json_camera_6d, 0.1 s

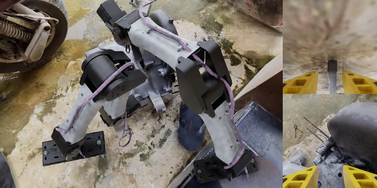R 3 -237 749, 30 -39 87, 93 30 -19, 30. L -119 89 910, -15 3 99, -86 49 -15, 30. Camera 899, -1 -34 -94
{"right": {"position": [0.003, -0.237, 0.749], "rotation": [0.188, -0.873, -0.451, 0.934, 0.301, -0.192], "gripper": 0.030}, "left": {"position": [-0.119, 0.089, 0.910], "rotation": [0.492, 0.870, 0.046, -0.858, 0.493, -0.147], "gripper": 0.030}}

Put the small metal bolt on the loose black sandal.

{"right": {"position": [0.006, -0.242, 0.775], "rotation": [0.172, -0.885, -0.432, 0.944, 0.274, -0.186], "gripper": 0.030}, "left": {"position": [-0.128, 0.087, 0.897], "rotation": [0.486, 0.873, 0.033, -0.858, 0.485, -0.171], "gripper": 0.031}}
